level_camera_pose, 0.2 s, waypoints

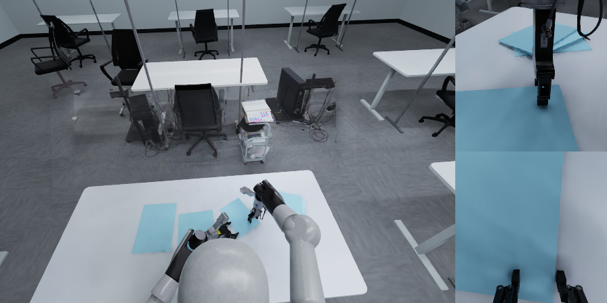R 135 1165 584, -11 99 -7, 82 13 55, 44. L 10 1166 525, 70 54 47, 55 0 -83, 69. Camera 1183, -1 71 70, 100 2 0
R534791396489599493582513555044 L502792381570554547555500417069

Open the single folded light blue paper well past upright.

R534791396489599493582513555045 L503792382570554547555500417069
